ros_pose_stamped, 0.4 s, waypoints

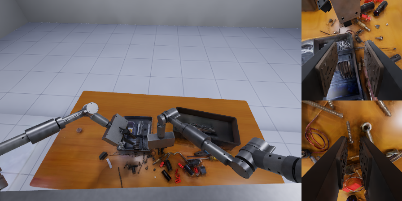R 441 -64 18, -14 -1 -99, 10 -99 0, 13. L 464 96 137, -18 -69 -70, -97 25 0, 29. Base. Camera 88 -4 896, 66 -1 -75, -2 -100 -1
right_pose: {position: {x: 0.4410, y: -0.0635, z: 0.0183}, orientation: {x: 0.996, y: 0.051, z: -0.069, w: 0.003}}
right_gripper: {position: 0.0129}
left_pose: {position: {x: 0.4645, y: 0.0963, z: 0.1370}, orientation: {x: 0.566, y: -0.727, z: 0.237, w: 0.308}}
left_gripper: {position: 0.0293}
base: {forward: 0.0000, left: 0.0000, turn_left: 0.000}

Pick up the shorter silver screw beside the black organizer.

right_pose: {position: {x: 0.4417, y: -0.0633, z: 0.0150}, orientation: {x: 0.996, y: 0.050, z: -0.070, w: 0.001}}
right_gripper: {position: 0.0133}
left_pose: {position: {x: 0.4647, y: 0.0965, z: 0.1370}, orientation: {x: 0.566, y: -0.727, z: 0.237, w: 0.308}}
left_gripper: {position: 0.0282}
base: {forward: -0.0001, left: 0.0001, turn_left: 0.001}
